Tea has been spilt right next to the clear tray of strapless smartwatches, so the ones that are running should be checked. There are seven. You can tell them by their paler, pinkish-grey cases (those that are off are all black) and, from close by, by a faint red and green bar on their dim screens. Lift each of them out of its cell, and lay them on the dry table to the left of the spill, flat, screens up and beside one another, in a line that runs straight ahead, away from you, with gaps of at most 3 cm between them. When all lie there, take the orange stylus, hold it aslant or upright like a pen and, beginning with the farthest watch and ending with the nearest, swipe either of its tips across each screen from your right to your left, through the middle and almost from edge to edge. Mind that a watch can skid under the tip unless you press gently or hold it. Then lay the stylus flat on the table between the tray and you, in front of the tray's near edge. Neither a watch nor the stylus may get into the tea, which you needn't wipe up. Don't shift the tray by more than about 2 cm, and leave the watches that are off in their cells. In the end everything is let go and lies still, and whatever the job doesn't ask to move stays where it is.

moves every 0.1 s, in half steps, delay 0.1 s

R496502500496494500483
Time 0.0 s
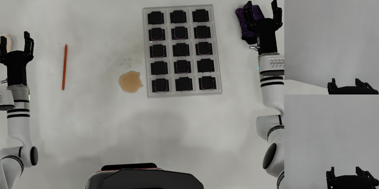C577 R585713367495495600600504505062e577673257 L416721346487501599597482513063e427677245

R490504501492488499483
R486506501488480495489
R482512499484474495500
R486510501481472491500
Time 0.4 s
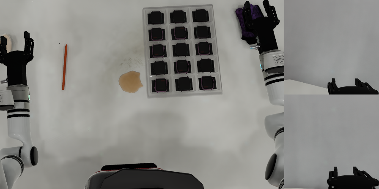C577 R581714367482502598598506518046e579674253 L416721346487501599597482513063e427677245

R488506505481470489500
R486506503481468487500
R484504505483468487500
R478506505483470485500
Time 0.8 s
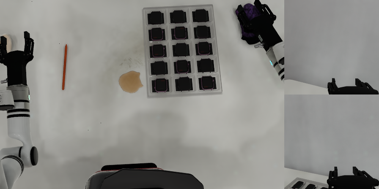C577 R577716367461518590592504539046e588670255 L416721346487501599597482513063e427677245

R472508508481472485500
R464510506479474481500
R458514505477476480500
R450516501478484475500
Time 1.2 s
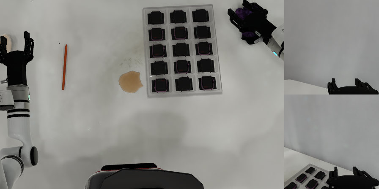C577 R569720367447537576583504556046e594662262 L416721346487501599597482513063e427677245

R446526500474492476500
R441526494478502475500
R452528495480514477500
R470508500495508484500
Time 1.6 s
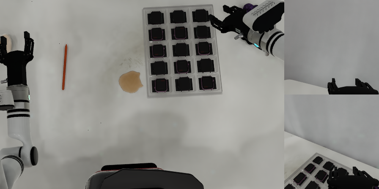C577 R557727365453560565583505555046e598660261 L416721346487501599597482513063e427677245

R495494508503500490500
R492506503493510492500
R478510497492512495500
R464504498495508490500
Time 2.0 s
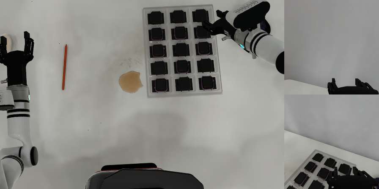C577 R553730364462566564587503549046e600658263 L416721346487501599597482513063e427677245

R474504502495510492500
R462514497493514488500
R453524493485528491500
R435528484483524491500
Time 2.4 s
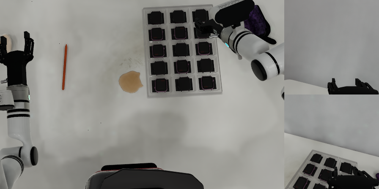C577 R549733364475572564594501535046e594660265 L416721346487501599597482513063e427677245

R437524484484522495500
R455516491490516497500
R466514494492512499500
R474514494490514499500
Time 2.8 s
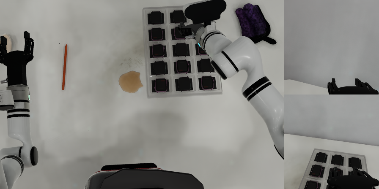C577 R539737362487579560598500520046e579665268 L416721346487501599597482513063e427677245

R474512494492512499500
R476508496494510498500
R482508495494508498500
R488504499
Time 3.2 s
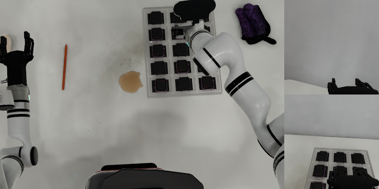C577 R536739361493582557599500512046e572665271 L416721346487501599597482513063e427677245

R490504499496504500500e493488517
R490506499496508500500e489484519
R488504501496508498500
R492504501496506498500
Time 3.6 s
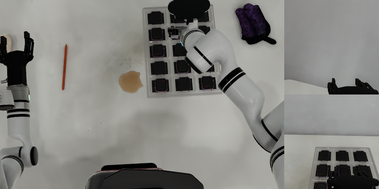C577 R533741361496584554600501506046e569663274 L416721346487501599597482513063e427677245

R492502499
R496500500
hold
hold
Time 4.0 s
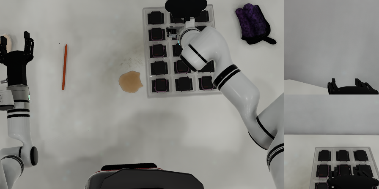C577 R532741361497585553600500505046e567662275 L416721346487501599597482513063e427677245

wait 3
R502516504
R507532510
R509540509
R505540510
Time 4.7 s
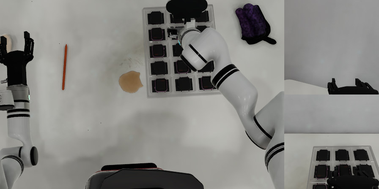C577 R534746362498585553600500504046e565662275 L416721346487501599597482513063e427677245

R500530506
R496518502
R496514500
R498514500
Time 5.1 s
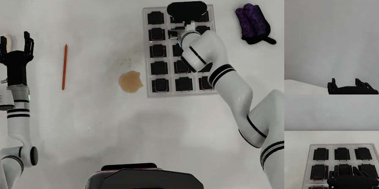C577 R534751363498585553600500504046e562662276 L416721346487501599597482513063e427677245

R498508500500500500480
R496502500500500500480
R498500500502500500488
R498498502502500500488e506494506
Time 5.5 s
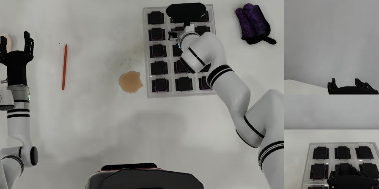C577 R534753363498585553600500504038e561662276 L416721346487501599597482513063e427677245

R498500500500498500488e506494506
R500486502
R502474502
R494456498502494498490
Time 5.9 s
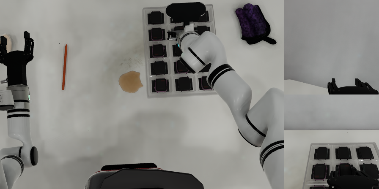C577 R533751363497585553600501504038e562661276 L416721346487501599597482513063e427677245

R488448495502488498490
R469468484500474496490
R460494473500466494490
R452504467500464494490
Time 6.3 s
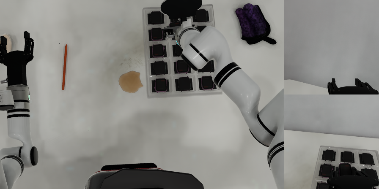C577 R528743361492585553598498518038e567661276 L416721346487501599597482513063e427677245

R450504469500462496490e518492505
R448504469502462496490e519490507
R454502471502464496490
R450502467502462496490
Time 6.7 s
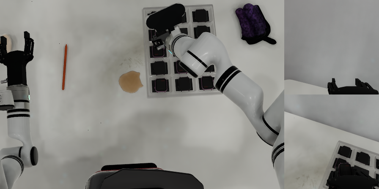C577 R519743356482585550591495541038e570661276 L416721346487501599597482513063e427677245

R450504467502462496490
R448504467502462496490
R450504467502464496490
R452506467502464496490
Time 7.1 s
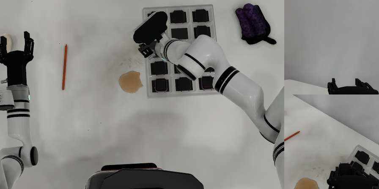C577 R508743350471584545575491565038e570659277 L416721346487501599597482513063e427677245

R452506467502464496490
R452506465502464496490
R452506465502462496490
R453508463502464498490
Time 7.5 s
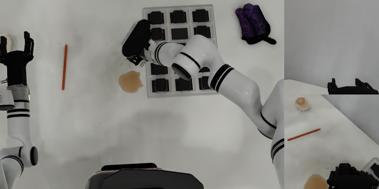C577 R497743345461584539554487583038e568658279 L416721346487501599597482513063e427677245

R453506463502466498490
R455508457502464498490
R453508457502464498490
R459510455500464498490
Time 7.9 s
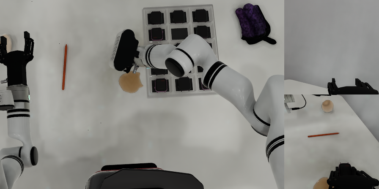C577 R487742338453583530529483594038e565656281 L416721346487501599597482513063e427677245

R461506453500464498490
R465514452500468498490
R465524454502470498490
R478536471500484498490
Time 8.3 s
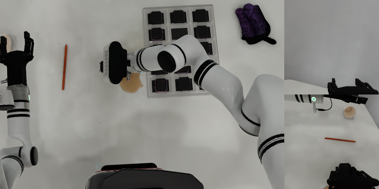C577 R477744330446582517499479598038e558656281 L416721346487501599597482513063e427677245

R489544487
R498538494
R499526492
R500512496498500498514
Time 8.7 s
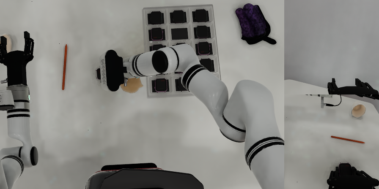C577 R475751327446583515494479598038e550657279 L416721346487501599597482513063e427677245

R502506498498500498508
R502502500
R506502500
R506502500
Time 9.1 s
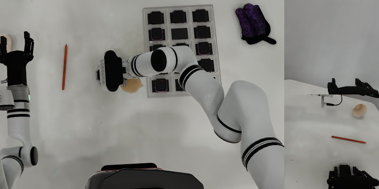C577 R474751327445583514494480598046e548657278 L416721346487501599597482513063e427677245

R506502500
R508492499
R506482498
R516466495502504500500
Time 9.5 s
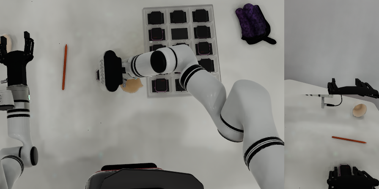C577 R474751326446583514495480598046e549657279 L416721346487501599597482513063e427677245

R528454492500508500500
R550470497500518500500e588476522
R570492499498530498500e583480512
R576496501498532498500
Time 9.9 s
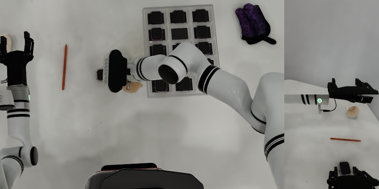C577 R478744324447583517504482598046e563655282 L416721346487501599597482513063e427677245

R572498499498534498500
R574504493498534498500
R574504491498532500500
R573504489496534500500
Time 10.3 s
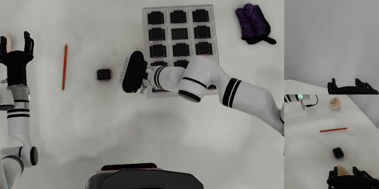C577 R494743324453583530533485593046e578657278 L416721346487501599597482513063e427677245

R571504489494536500500
R569504487494536500500
R569504487496536502500e530536436
R569504485496536502500e525536430
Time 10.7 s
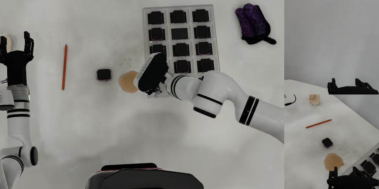C577 R508742323462584539557488582046e587662268 L416721346487501599597482513063e427677245

R567506479494536502500
R563504482494536504500
R563502486494536504500
R565502486494536504500
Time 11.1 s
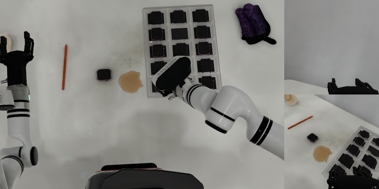C577 R520743322470584545575491566046e591667257 L416721346487501599597482513063e427677245

R563502486496536504500e502522436
R563502484496536504500e495524432
R559504480496538506500
R559502484496536506500
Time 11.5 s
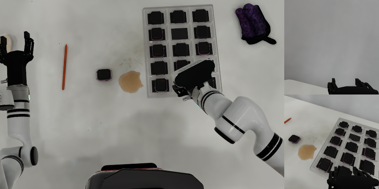C577 R534742320480585550590495544046e592671245 L416721346487501599597482513063e427677245

R553502486496532506500
R535500490498522504500
R528504492500518502500
R526504498500518502500
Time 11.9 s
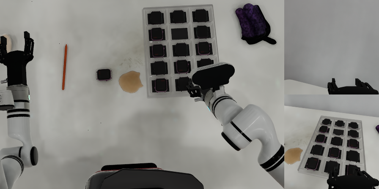C577 R546743318490585552598499521046e591673237 L416721346487501599597482513063e427677245

R524504498498516502500
R518504499498512502500
R512504497500508502500
R510506499500508502500
